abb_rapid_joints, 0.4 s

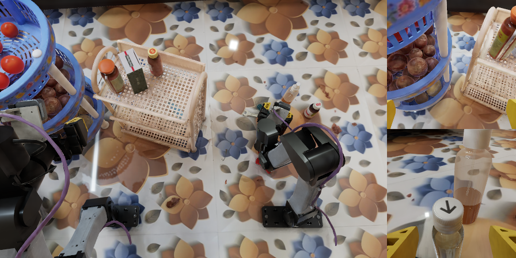R joints 22 113 24 69 47 12, 380 -287 57, 87 -44 -23, -44 -90 4, 59. L joints 8 54 102 -82 1 -1, 179 333 424, 83 10 -56, 13 -99 2, 93. Camera -26 23 987, 33 0 -94, 0 -100 0
T_ROB_R: MoveAbsJ [22.1,112.7,23.6,69.3,47.1,12.5], vmax, fine, tool0;
T_ROB_R: g_MoveTo 59.2;
T_ROB_L: MoveAbsJ [7.9,53.8,102.0,-82.1,0.8,-0.7], vmax, fine, tool0;
T_ROB_L: g_MoveTo 93.0;

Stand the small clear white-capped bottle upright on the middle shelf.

T_ROB_R: MoveAbsJ [21.0,117.0,24.4,77.0,45.0,10.4], vmax, fine, tool0;
T_ROB_R: g_MoveTo 59.7;
